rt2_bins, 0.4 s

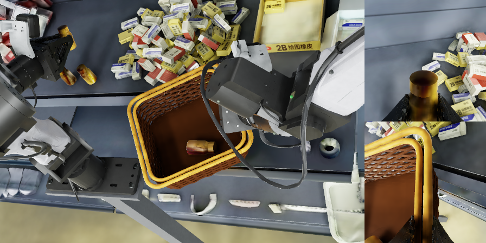R 116 30 73, 47 62 -63, 40 -79 -47, 13. L 251 394 124, 90 -28 -35, -29 -96 3, 24. Camera -255 -194 699, 44 40 -81, 17 -92 -36

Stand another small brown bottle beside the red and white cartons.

0 128 128 128 128 128 128 255 123 165 122 122 117 148 255
